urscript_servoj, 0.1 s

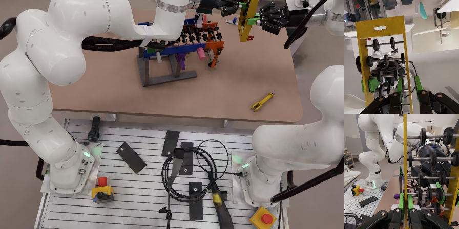R joints -9 -15 -9 -133 70 74 -123, 407 -269 344, -10 99 -11, 100 10 0, 5. L joints -39 16 -8 -95 -99 144 -66, 484 -244 346, 8 -98 -19, 100 9 0, 20. Camera -258 -27 1010, 40 1 -92, 6 -100 1
servoj([-0.1591, -0.2652, -0.1555, -2.3252, 1.2257, 1.2908, -2.1384]) # right
rq_move(240) # right
servoj([-0.6881, 0.2711, -0.1382, -1.6650, -1.7347, 2.5151, -1.1458]) # left
rq_move(195) # left

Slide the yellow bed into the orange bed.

rq_move(255) # right
servoj([-0.6610, 0.2144, -0.1261, -1.7312, -1.7129, 2.4731, -1.1430]) # left
